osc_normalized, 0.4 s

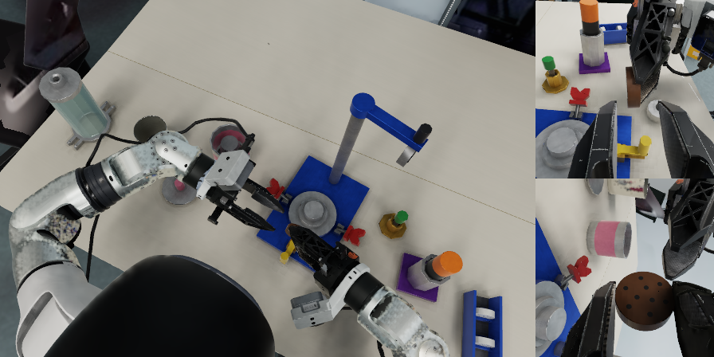R 245 5 135, 23 94 -26, 6 25 97, 34. L 248 50 151, 4 -97 -25, -99 -6 8, 26. Camera 92 -37 697, 34 21 -92, 52 -85 0

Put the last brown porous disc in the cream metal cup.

[-0.002, 0.000, 0.001, 0.000, 0.000, 0.000, 0.33, -0.002, -0.077, -0.026, 0.001, 0.016, -0.009, 0.40]
